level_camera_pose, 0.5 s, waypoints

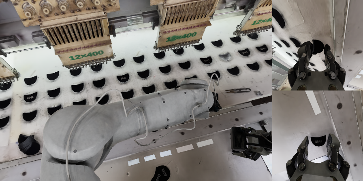R 361 691 138, -44 89 10, 18 -3 98, 62. L 168 679 284, 7 95 31, -5 32 -95, 42. Camera 697, 0 89 47, 100 0 0
R590673285456589510518497598062 L542670321507595531495532405042

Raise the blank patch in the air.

R590673284456589510518497598062 L543665320507595531495532405040
